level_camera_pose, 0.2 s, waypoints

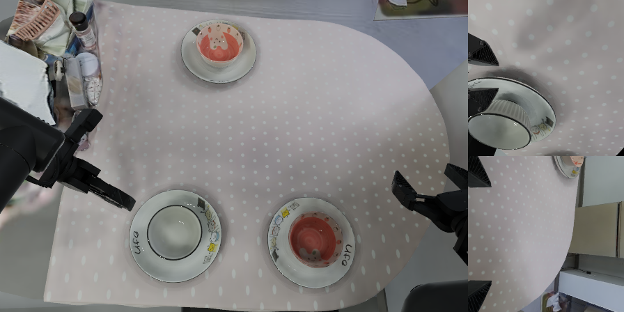R 439 683 235, -11 58 81, 99 -2 16, 108. L -180 814 176, 58 78 -24, 72 -63 -30, 31. Camera 878, 7 94 34, 100 -8 0
R610671309489558581599498516108 L455703294558578476572437470031

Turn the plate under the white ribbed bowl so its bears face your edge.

L455704292557578474571437468032
